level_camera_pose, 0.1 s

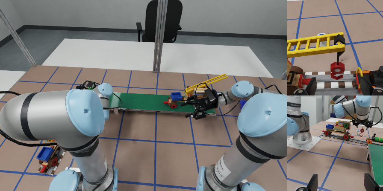R 235 675 500, -94 31 -16, -19 -8 98, 72. L -410 753 590, -73 66 16, 22 1 98, 72. Camera 897, 1 74 67, 100 -1 0
R559669375406531484481492598072 L398688397427566516522501598072

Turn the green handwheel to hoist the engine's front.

L398686398427566515522502598072
